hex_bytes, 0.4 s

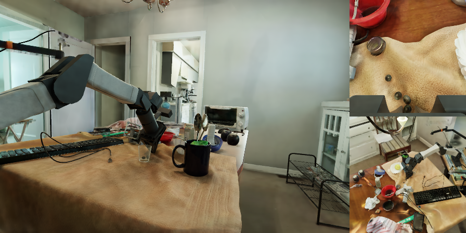R -87 213 728, 25 76 60, 84 14 -52, 21. Camera 235, 0 9 100, 100 -5 0

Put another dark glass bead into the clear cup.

8257EE7EB7FC8147FBF6C
